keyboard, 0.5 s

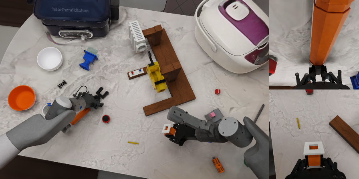R 136 824 95, -58 81 9, 33 13 94, 22. L -171 932 257, 32 87 39, -77 0 63, 12. Camera 949, 0 95 31, 100 0 0

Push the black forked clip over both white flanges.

R> a16 f17 w54 i17 e19 j13 x22 L> x12
